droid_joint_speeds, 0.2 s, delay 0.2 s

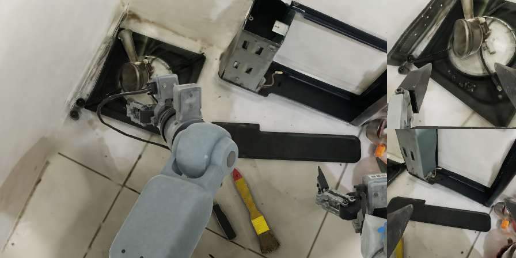R joints -113 74 28 123 11 -15 3, 311 -220 236, 82 9 -57, 12 -99 3, 101. L joints 61 -91 -2 -78 -25 35 -56, 487 139 100, 58 38 -72, 22 -92 -31, 71. Camera 107 50 1188, 27 -1 -96, -2 -100 0

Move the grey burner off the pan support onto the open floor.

[0.00, 0.00, 0.00, 0.00, 0.00, 0.00, 0.00, 0.00, -0.23, 0.00, 0.15, 0.26, -0.21, -0.08, -0.18, 0.31]
